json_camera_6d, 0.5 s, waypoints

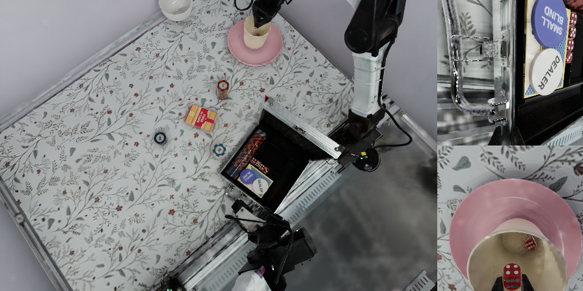R 131 -399 763, -21 23 95, 53 -79 30, 14. L 140 196 698, 12 -37 92, 52 -77 -37, 11. Camera 759, 0 -23 -97
{"right": {"position": [0.131, -0.399, 0.763], "rotation": [-0.819, -0.571, -0.047, 0.533, -0.789, 0.305], "gripper": 0.014}, "left": {"position": [0.140, 0.196, 0.698], "rotation": [-0.846, -0.524, -0.100, 0.521, -0.769, -0.372], "gripper": 0.011}}

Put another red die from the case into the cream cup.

{"right": {"position": [0.118, -0.394, 0.804], "rotation": [-0.817, -0.574, -0.057, 0.534, -0.791, 0.298], "gripper": 0.010}, "left": {"position": [0.141, 0.195, 0.703], "rotation": [-0.848, -0.520, -0.103, 0.516, -0.768, -0.379], "gripper": 0.000}}
